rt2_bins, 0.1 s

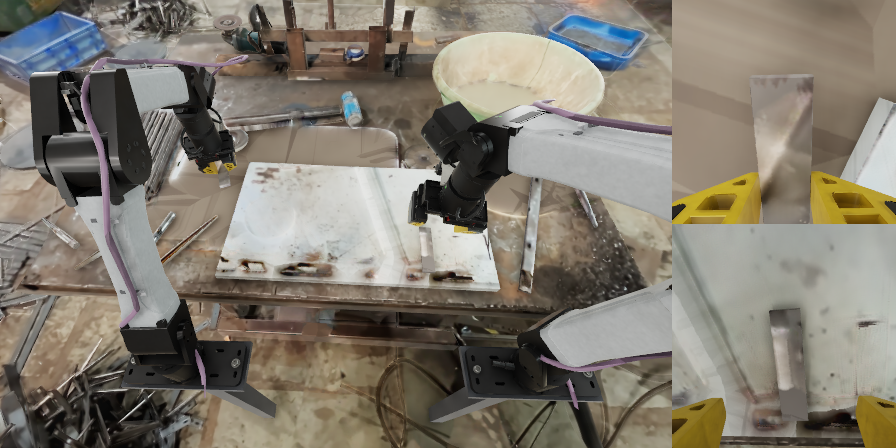R 235 -154 96, 16 9 -98, -12 -99 -11, 68. L 426 314 49, 15 2 -99, 29 -96 3, 24. Camera -124 8 607, 57 4 -82, 3 -100 -3

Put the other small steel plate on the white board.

0 131 119 128 128 130 114 70 123 125 131 128 130 126 255
